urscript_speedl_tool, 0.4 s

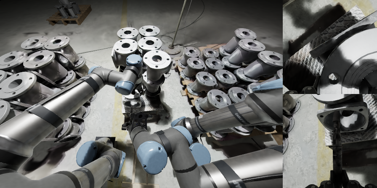R -72 538 83, -33 84 43, 94 34 5, 16. L -39 571 316, -1 100 -1, -85 0 53, 64. Camera 962, -1 88 47, 100 1 0

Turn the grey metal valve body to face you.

speedl(in_tool([0.000, 0.000, 0.000, 0.00, 0.00, 0.00]), a=5) # right
rq_move(255) # right
speedl(in_tool([-0.008, 0.000, -0.002, 0.01, -0.02, -0.13]), a=5) # left
rq_move(194) # left
